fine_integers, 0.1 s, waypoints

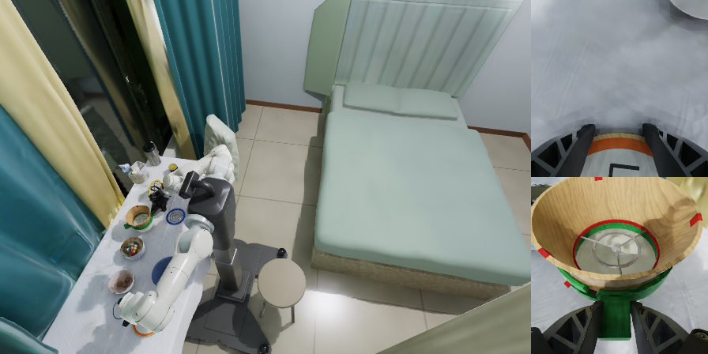R 434 -117 75, 52 48 -71, 67 -74 0, 24. L 318 417 13, 34 -8 -94, -25 -97 -1, 43. Camera -374 658 1519, 10 -62 -78, -99 -16 0
43374,-11666,7507,-24909,-9605,-10323,2390,31824,41685,1278,30311,-3860,5478,4324

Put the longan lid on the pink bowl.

43447,-11692,7542,-24908,-9613,-10322,8,29287,42212,1242,30159,-3950,5633,4404
